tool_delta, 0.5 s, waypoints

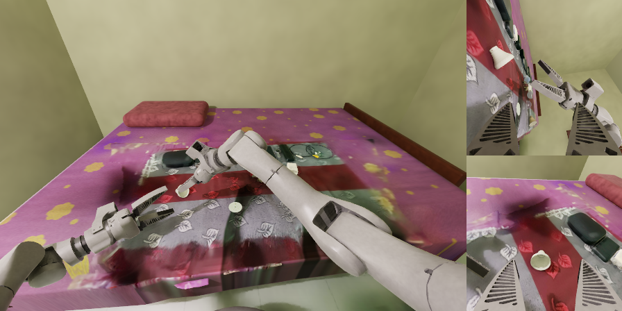R -180 496 596, -60 68 42, 40 -19 90, 119. L -230 494 467, 79 -6 61, 4 -99 -15, 119. Base. Camera 615, 0 55 84, 100 0 0

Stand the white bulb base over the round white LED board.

R495499510500499500489 L500500500500500500499 B501500500
